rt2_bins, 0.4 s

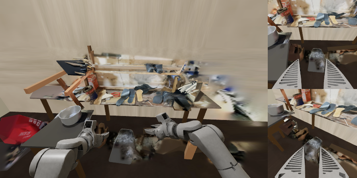R 561 -81 62, 63 44 -64, 58 -82 0, 49. L 512 235 75, 77 -3 -64, -4 -100 0, 83. Base. Camera 36 25 642, 89 0 -46, 0 -100 -1

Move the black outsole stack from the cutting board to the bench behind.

0 128 128 128 128 128 128 149 128 128 128 128 128 128 80 144 130 126
